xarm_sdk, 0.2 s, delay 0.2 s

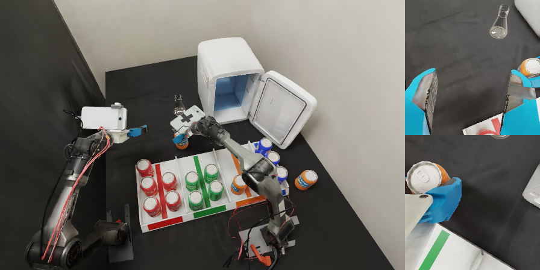R 447 80 94, 45 39 -81, 66 -75 0, 69. L 378 263 277, 75 -8 -66, -12 -99 -1, 74. Camera -131 -11 971, 56 -2 -83, -1 -100 2
right.set_servo_cartesian([446.7, 80.0, 93.8, 179.7, -36.2, 41.5])
right.set_gripper_position(650)
left.set_servo_cartesian([377.6, 263.3, 277.4, -178.9, -48.7, -7.6])
left.set_gripper_position(689)

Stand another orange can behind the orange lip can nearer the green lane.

right.set_servo_cartesian([447.5, 74.5, 128.1, 179.8, -39.5, 40.3])
right.set_gripper_position(386)
left.set_servo_cartesian([377.7, 263.3, 277.4, -178.9, -48.7, -7.6])
left.set_gripper_position(690)
